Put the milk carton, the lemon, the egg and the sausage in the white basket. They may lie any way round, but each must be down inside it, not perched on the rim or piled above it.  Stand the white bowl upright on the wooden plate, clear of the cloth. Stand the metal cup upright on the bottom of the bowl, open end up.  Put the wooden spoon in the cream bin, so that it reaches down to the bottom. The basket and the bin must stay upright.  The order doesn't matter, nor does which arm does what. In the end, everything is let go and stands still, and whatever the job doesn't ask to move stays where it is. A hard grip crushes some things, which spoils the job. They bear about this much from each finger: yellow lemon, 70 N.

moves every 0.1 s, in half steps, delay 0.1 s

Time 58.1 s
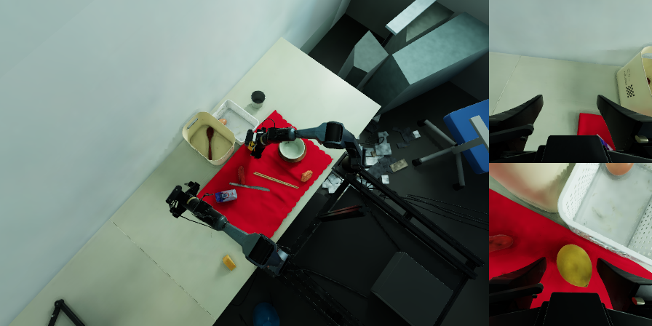C575 R516833361465593508525501597092 L432792291445575537557500582099

R493510504
R495502504
R497498503500500503460
R497498503500500503460
R497498503500500503460
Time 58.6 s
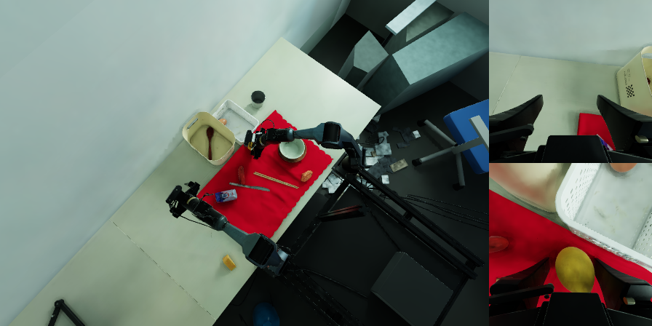C575 R515835361465593508524501597068 L432792291445575537557500582099

R500498503498500501460
R500498503498500501460
R500498503500500500460
R500498503500502500460
R498482501
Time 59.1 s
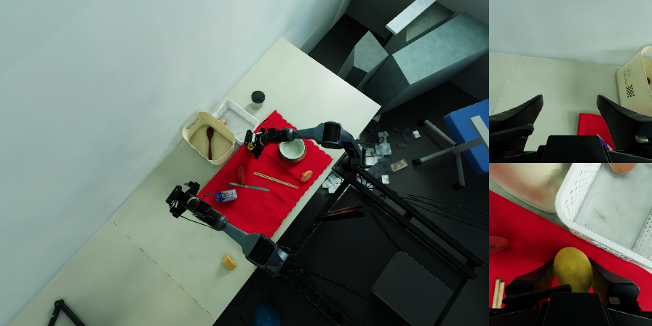C575 R515835361464593508524501597054 L432792291445575537557500582099

R498464501
R500434500
R501408502
R501388502
R502382499
R506416498
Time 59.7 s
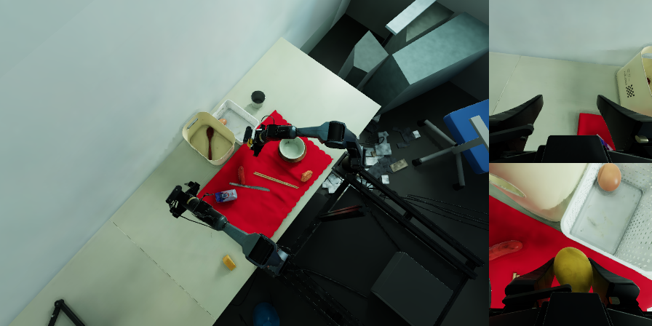C575 R514822362465593508525501597054 L432792291445575537557500582099

R506452498
R506478498
R506488498
R503486497
R503486497
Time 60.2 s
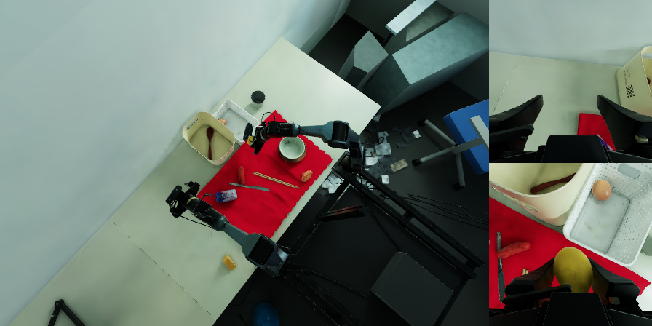C575 R514816362465593508525501597054 L432792291445575537557500582099

R502486499
R499488498
R499492498
hold
hold
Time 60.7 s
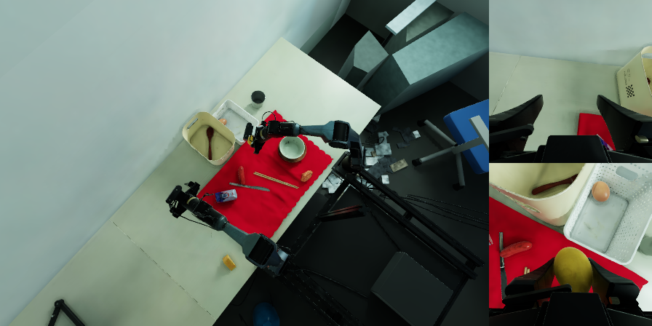C575 R515814361465593508525501597054 L432792291445575537557500582099

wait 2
R493488514503488500490
R484476527507478499490
R477466547510466496490
R478470560512462495490
R482484564509458492490
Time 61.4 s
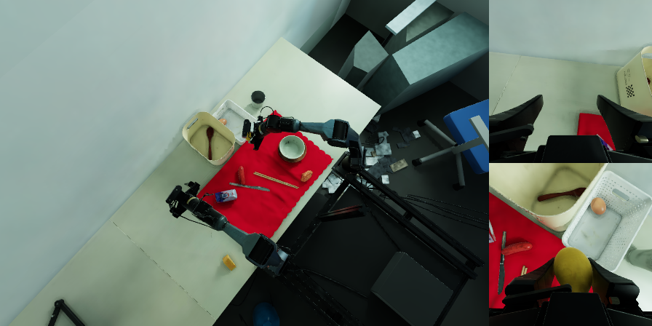C575 R511807366462592507512497599054 L432792291445575537557500582099

R483496566506456492490
R480512568510456494490
R477524568516458497490
R470536566524464500490
R465542563530468500490
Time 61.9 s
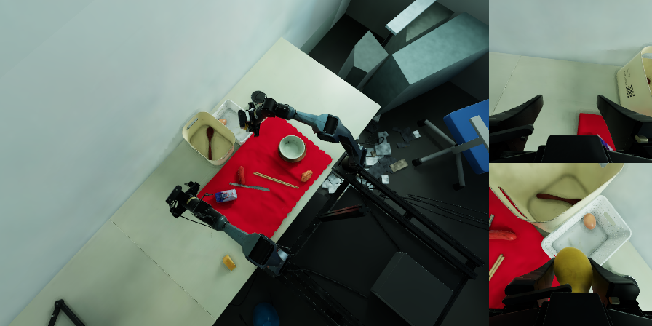C575 R506805380462592504482489598054 L432792291445575537557500582099

R459544560537472502490
R455544561541474504490
R452546561542476506490
R448548556542476506490
R447554549539478505490
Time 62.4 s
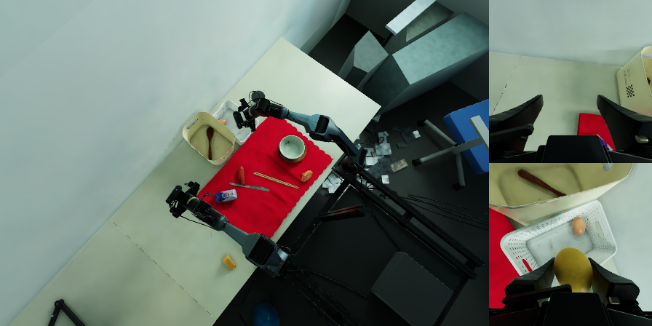C575 R498813391458589517464467587054 L432792291445575537557500582099

R452556542534482505490
R464544529524488503490
R473540518515492502490
R477538513510496502490
R478536511507496502490
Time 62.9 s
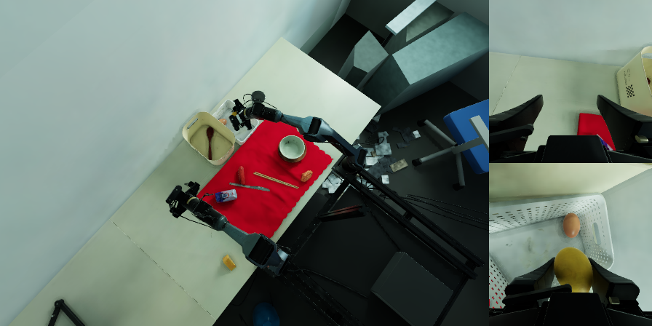C575 R492822398455585527456453577054 L432792291445575537557500582099

R481536509507496502490
R487526506
R487522506
R487522506
R487524506
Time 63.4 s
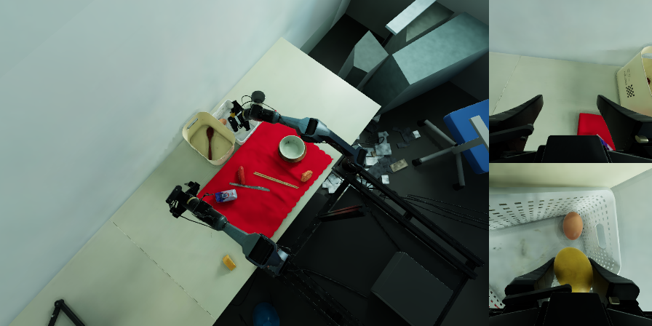C575 R490827399454585528455451575054 L432792291445575537557500582099

R490526506
R490524506
R488518505
R490512504
R493510504
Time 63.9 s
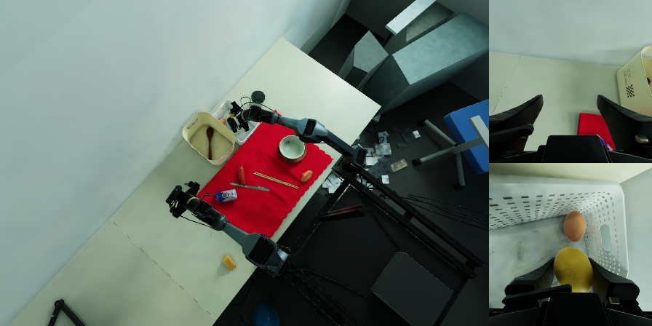C575 R489830399454585528455451575054 L432792291445575537557500582099

R495508504
R495510504
R494510502
R494508502
R496504501
hold
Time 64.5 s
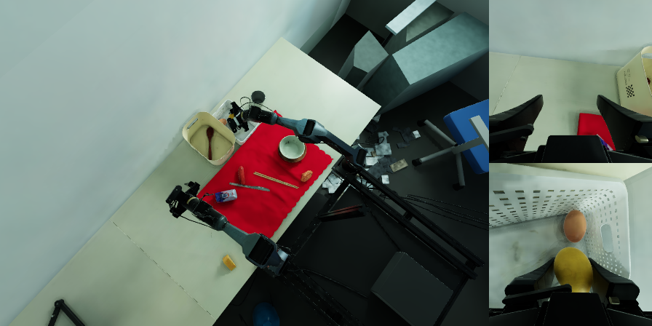C575 R488831400454584528455450574054 L432792291445575537557500582099

hold
hold
hold
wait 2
R500500500497502500514
R501500502497502500513
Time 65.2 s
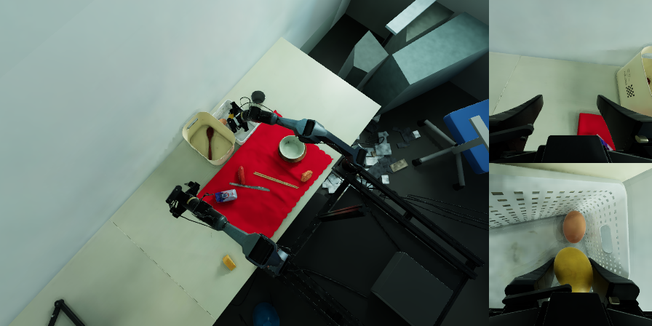C575 R488831400453584529455450574055 L432792291445575537557500582099

R503502500499500498510
R506508498
R507508496
R507508496
R512490492
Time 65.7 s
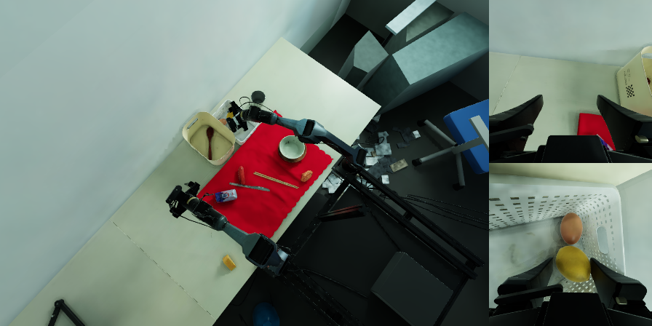C575 R487830400452583529456449574066 L432792291445575537557500582099

R518470490
R525438486
R528410483
R529392472495506504500
R531388462491510505500
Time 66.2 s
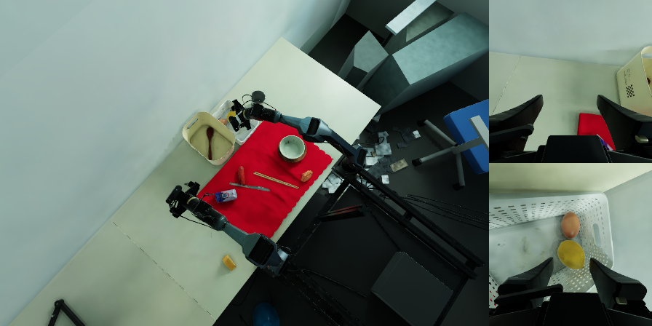C575 R492820398454584529455450574066 L432792291445575537557500582099

R533406450481520506500
R533426441476526506500
R531450435470534505500
R528468435467538505500
R525482438467540505500
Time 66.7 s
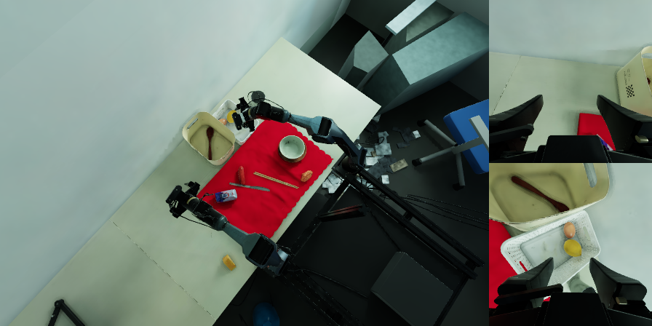C575 R497804390455585526467457584066 L432792291445575537557500582099

R522488440467540505500
R522494443468540507500
R521498445470542505500
R521498445470542505500
R519500446470542505500
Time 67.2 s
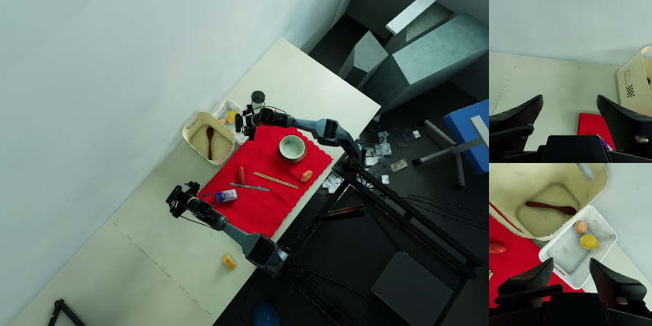C575 R502802376459589520498478597066 L432792291445575537557500582099

R520500447470542502500
R520502447470542502500
R520502447472544501500
R522504446472544501500
R520506447472544501500
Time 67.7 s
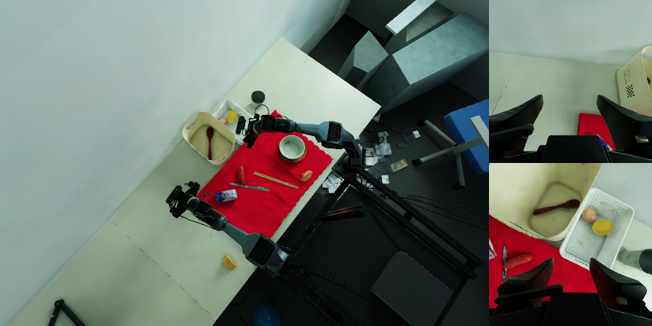C575 R506803365463592514528497596066 L432792291445575537557500582099

R519508449472544501500
R516510451473544500500
R513512451474544501500
R506516449476544500500
R500518449476544500500
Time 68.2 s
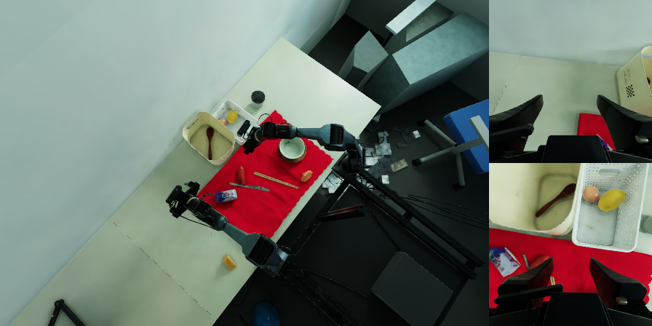C575 R509805355466594509556513582066 L432792291445575537557500582099

R492522448476544500500
R488532447475544498500
R484538445473544497500
R479540443475546496500
R478542442475546496500
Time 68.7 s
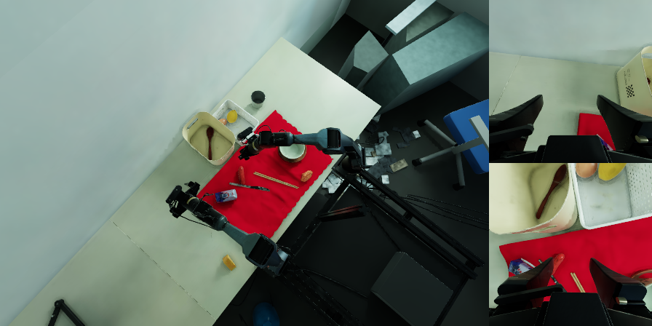C575 R507810344468595504578524557066 L432792291445575537557500582099

R478542442478544496500
R487532461485530498500
R488528465486526496500
R488526465486526496500
R487528467486526496500
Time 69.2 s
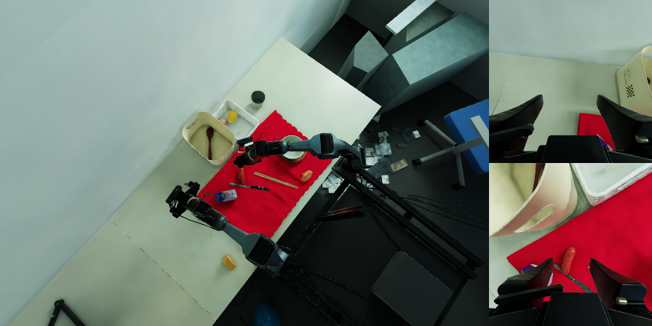C575 R503816334470595500590529533066 L432792291445575537557500582099

R493524474490520495500
R494520478493516495500
R496518480495514497500
R495516483495512497500
R497516484495512497500
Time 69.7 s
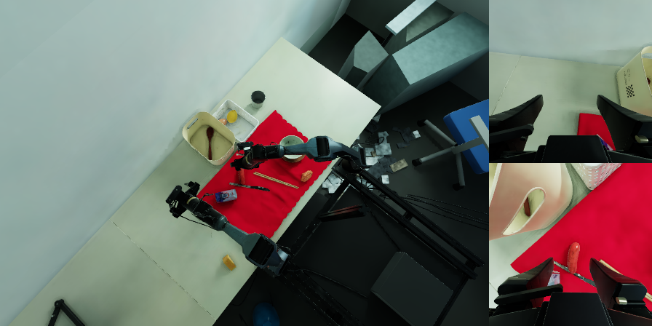C575 R501819329471596498594529518066 L432792291445575537557500582099

R497516484495510497500
R497516484495510497500
R497516484495510497500
R499514487497506497500
R502510493
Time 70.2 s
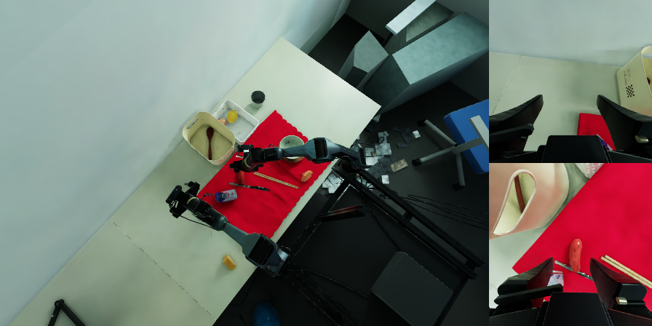C575 R500821326471596497595529510066 L432792291445575537557500582099

R503508497
R502506499
R503506500
R502506499
R500506500
R500504500
hold
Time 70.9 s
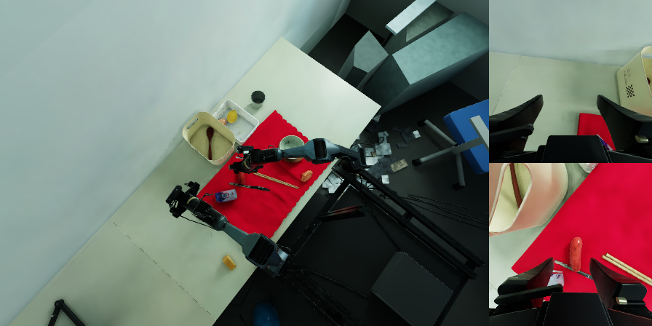C575 R500822325472596497595529509066 L432792291445575537557500582099

hold
hold
R497520500500500497500
R493538501500500494500
R493552501499500490500
R494556500501500489500
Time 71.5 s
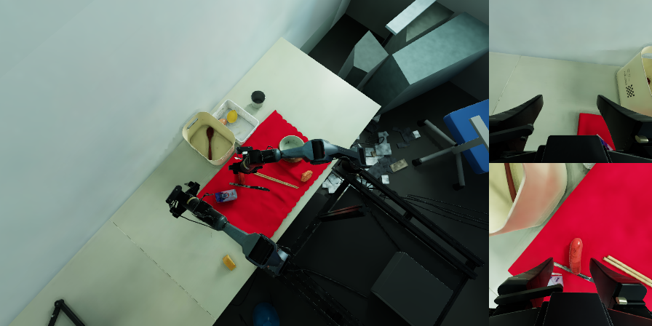C575 R499826325473596497596527509066 L432792291445575537557500582099

R496550498502500490500
R496542498500500494500
R496532501
R496524501
R496512501
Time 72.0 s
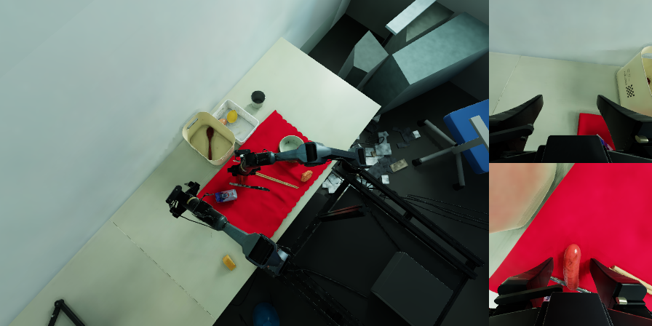C575 R499835325479598498597521509066 L432792291445575537557500582099

R496508501
R496508501500500500460
R497508500500500500460
R497508500500500500460
R497504500500500500468
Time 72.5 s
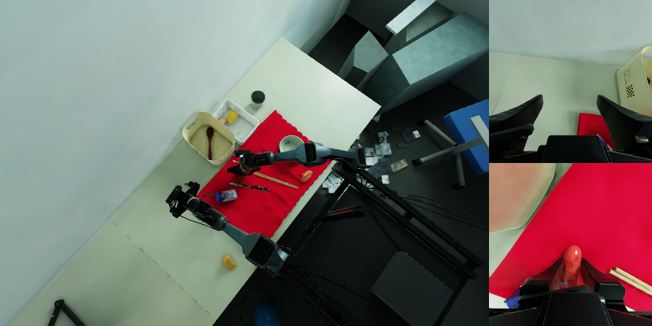C575 R499836325480598498597521509029 L432792291445575537557500582099

R500502500500500500474
R500502500500500500474
R500502500500500500474
R500484500500500503490
R500468500500500506490
R500438500499500511490
R497408500499500517490
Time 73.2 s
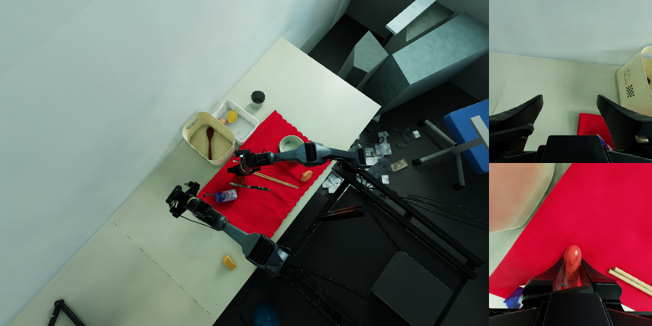C575 R499836325480598498597520509026 L432792291445575537557500582099

R494386500499500520490
R493378501499500520490
R496414498499500514490
R500452500500500506490
R502476499
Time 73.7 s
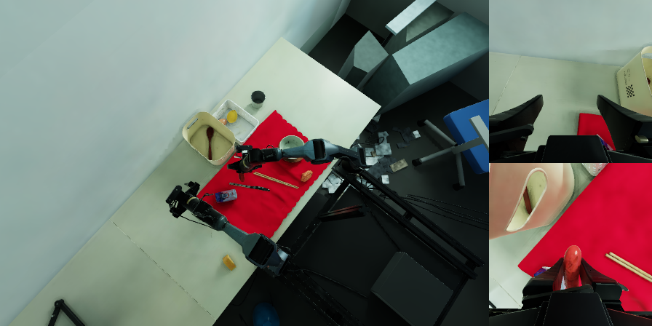C575 R498819325469595497595531509026 L432792291445575537557500582099

R503482500
R500486500
R500486500
R499486498
R500488500
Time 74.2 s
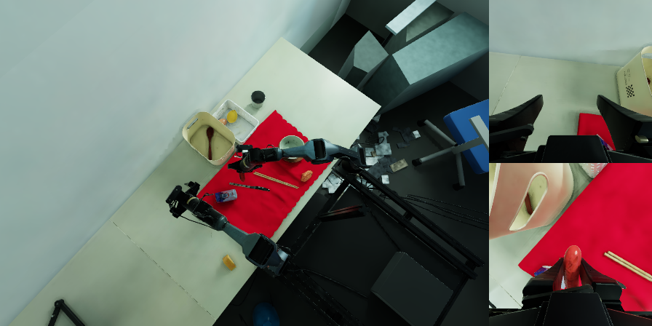C575 R498818325470595497595530509026 L432792291445575537557500582099

R500490500
R500492500
hold
hold
hold
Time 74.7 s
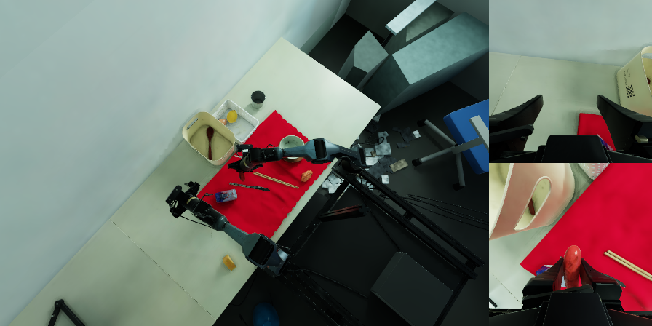C575 R498816325470595497595531509026 L432792291445575537557500582099

hold
R500482518501496504490
R499464535502490509490
R499444557506486513490
R500436572507484517490
R501438577510482518490
R502440575512480516490
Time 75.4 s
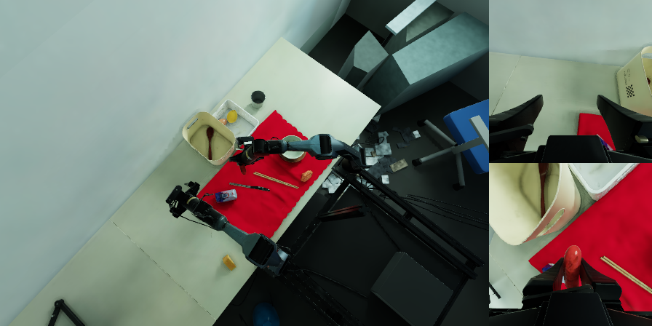C575 R499806333464593497592536517026 L432792291445575537557500582099

R502450575516478515490
R502456575519478513490
R498470582526476509490
R494480588532472506490
R491490593538470501490
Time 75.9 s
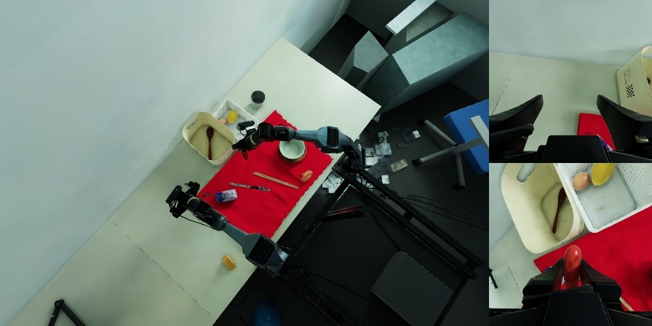C575 R500796348457590501585540535026 L432792291445575537557500582099

R488498598541470498490
R491506601543470494490
R495518600542470490490
R498520600540468488490
R501516601538468488490
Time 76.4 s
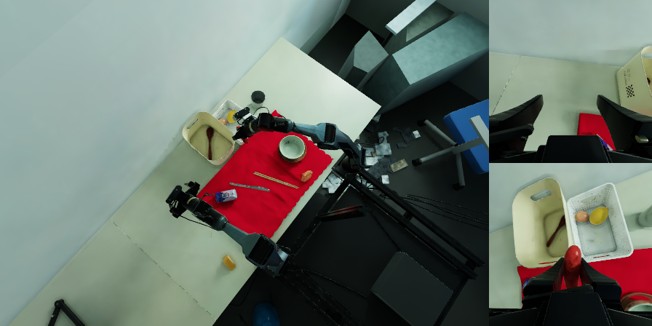C575 R498794366455588514574528561026 L432792291445575537557500582099

R502526597535470488490
R503538594532472485490
R499560578525476483490
R496576565520480483490
R496588546512486484490
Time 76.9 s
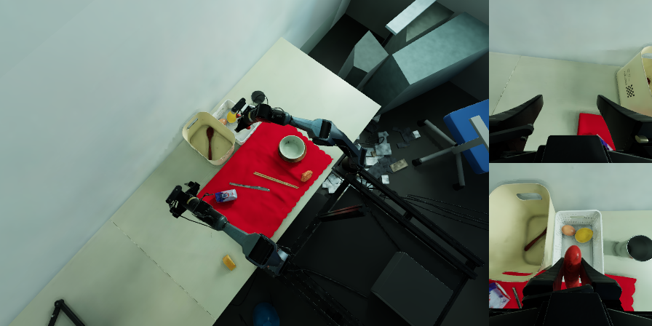C575 R499799382459588522562509578026 L432792291445575537557500582099

R495592537508490485490
R494592527504494486490
R496588522501496489490
R496566517502496493490
R495556515502498496490
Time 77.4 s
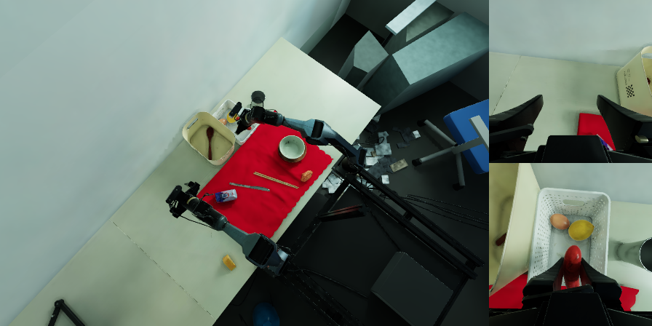C575 R500816386468592522558501582026 L432792291445575537557500582099

R495552512
R496554514502498496490
R498552513
R499542514
R498534515
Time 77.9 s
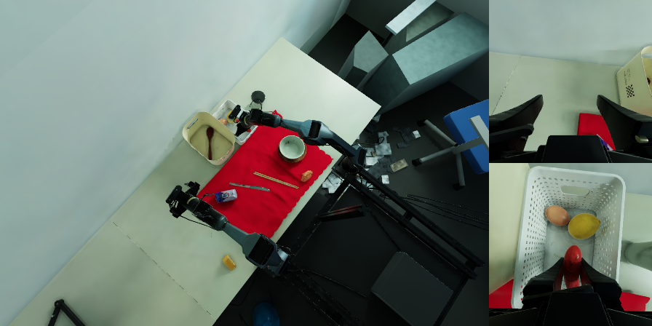C575 R499823386470593521557500582026 L432792291445575537557500582099

R499532514502500499490
R499534514
R501538513
R499536511
R498532513502500499490
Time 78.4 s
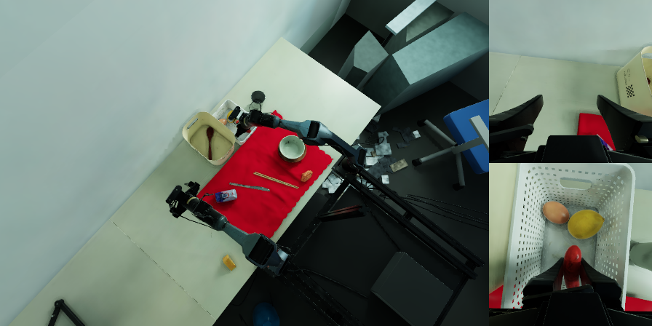C575 R499827386470593520557500582026 L432792291445575537557500582099

R501528513
R501522513
R501516513
R501514513
R501514513
R501514513
R499512511
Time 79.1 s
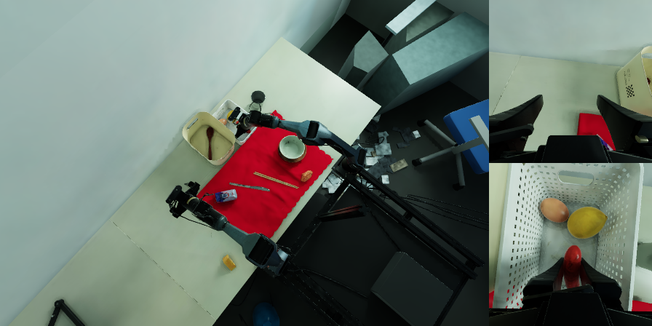C575 R499829387471594520557500582026 L432792291445575537557500582099

R498510507
R498504504
hold
hold
hold
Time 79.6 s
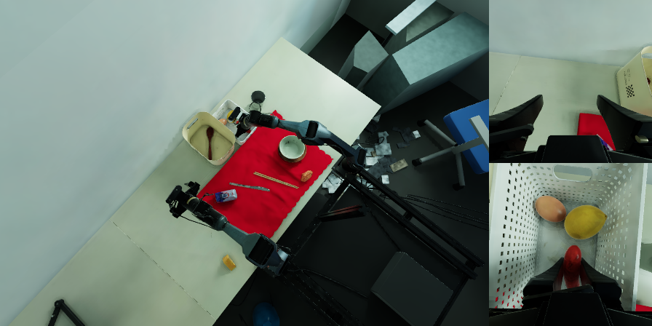C575 R499831388471594521557499582026 L432792291445575537557500582099

hold
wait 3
R502500499500500500514
R502500499500500500513
R502502499500500500510
hold
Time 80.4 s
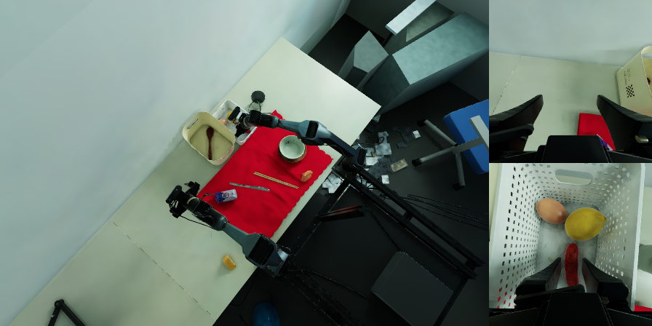C575 R499830388471593521557499582037 L432792291445575537557500582099

hold
hold
R500476500
R500454500503500503500
R502422499504500507500
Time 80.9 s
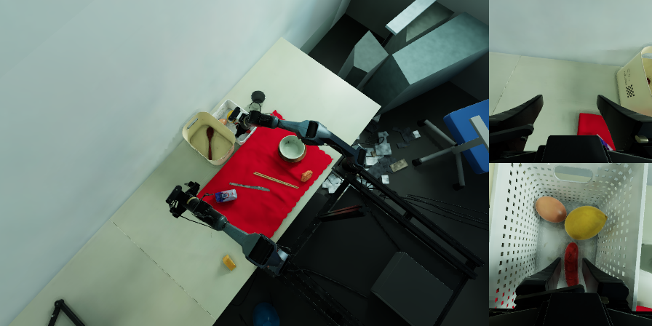C575 R499830388471593521557499582037 L432792291445575537557500582099

R502398499505500512500
R502384490505500514500
R502384485503500516500
R505390469498502515540
R504396456493502517540
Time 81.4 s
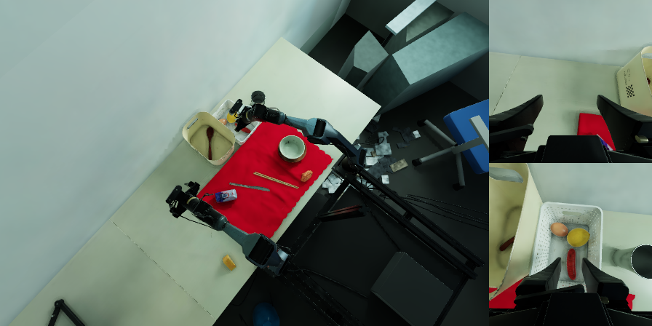C575 R498809389461588525557502582045 L432792291445575537557500582099

R501414435485504516529
R499428421478504514509
R497452409477500510500
R496466405477498507500
R496482402483490502500
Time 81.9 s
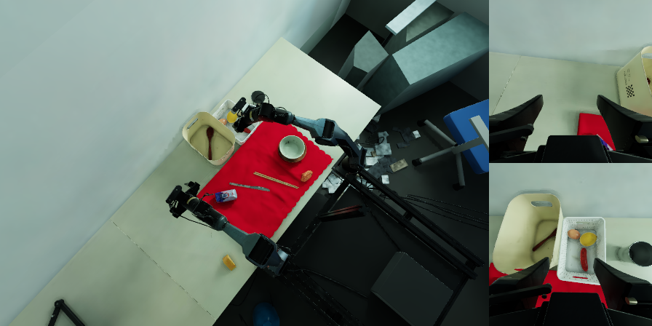C575 R497792377451585519558515580081 L432792291445575537557500582099

R495492400489484499500
R493504402497476497500
R491510402503470495500
R489516403512466495500
R489518406516462494500
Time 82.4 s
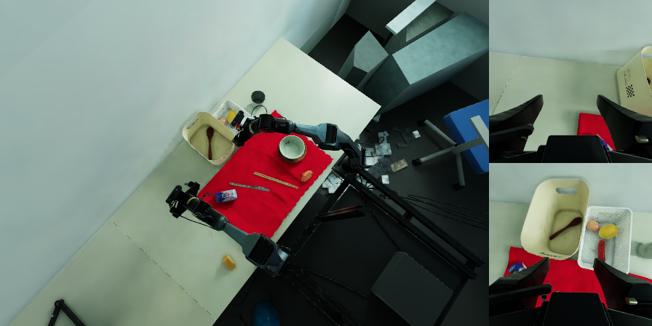C575 R496791359450586510547517587081 L432792291445575537557500582099

R490524410522460494500
R490524416524458494500
R490530419523458496500
R492530419523456496500
R494536417521458497500
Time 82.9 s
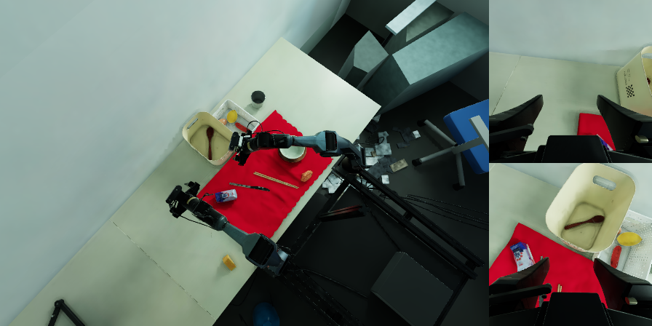C575 R494796342451587508521503598081 L432792291445575537557500582099

R494538417519460497500
R495540416514464498500
R495540416513468499500
R497546418507472499500
R497550418504474499500
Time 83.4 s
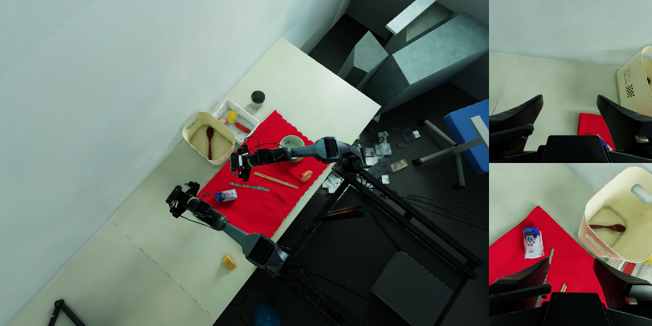C575 R494802325450586505495492600081 L432792291445575537557500582099

R497552418497480500500
R500554418493484501500
R499540442493490501500
R501538446490494501500
R502536448489496499500
